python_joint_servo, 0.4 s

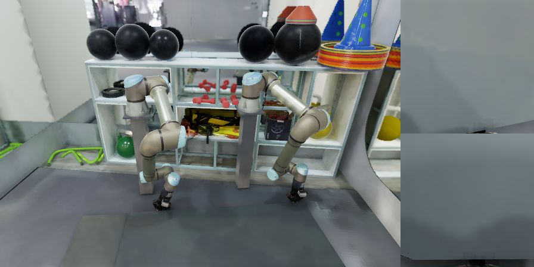R joints 302 21 86 -198 -90 213, -244 -681 -870, 0 0 -100, 0 100 0, 0. L joints 285 26 92 -201 -113 197, -246 269 -866, 0 40 -91, -1 91 40, 0. Camera -1486 89 349, 89 -8 -45, -9 -100 0
right.servo_j([5.276, 0.371, 1.500, -3.448, -1.572, 3.711])
right.gripper.move(0.000)
left.servo_j([4.977, 0.461, 1.599, -3.516, -1.965, 3.430])
left.gripper.move(0.000)

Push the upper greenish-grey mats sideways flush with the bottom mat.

right.servo_j([5.274, 0.369, 1.500, -3.448, -1.572, 3.710])
right.gripper.move(0.040)
left.servo_j([4.976, 0.455, 1.597, -3.519, -1.967, 3.432])
left.gripper.move(0.040)
